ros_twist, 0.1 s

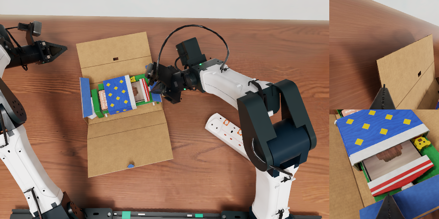R 390 44 81, 7 74 -67, 100 -9 -1, 0. L 546 372 92, 58 -69 -43, -36 -69 63, 0. Camera 43 1 750, 39 1 -92, 2 -100 -1

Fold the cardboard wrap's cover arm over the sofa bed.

right_twist: {linear: {x: -0.003, y: -0.006, z: -0.029}, angular: {x: -0.05, y: 0.01, z: -0.01}}
right_gripper: {position: 0.000}
left_twist: {linear: {x: 0.044, y: -0.006, z: -0.043}, angular: {x: -0.20, y: 0.25, z: 0.11}}
left_gripper: {position: 0.000}
